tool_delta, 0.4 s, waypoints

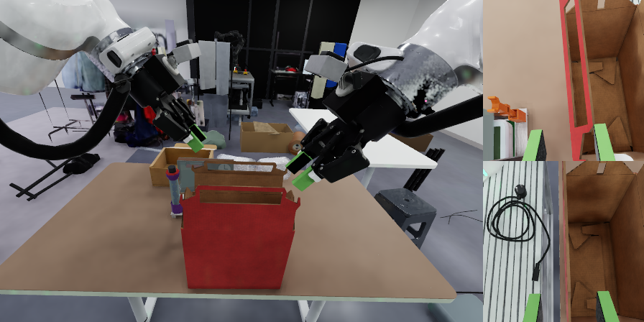R 107 186 296, -62 79 -1, -2 0 100, 44. L -84 186 411, 62 78 1, 2 0 -100, 41. Camera 532, 3 49 87, 100 -6 0

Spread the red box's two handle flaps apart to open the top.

R500500500500500500501 L499510528501499500517
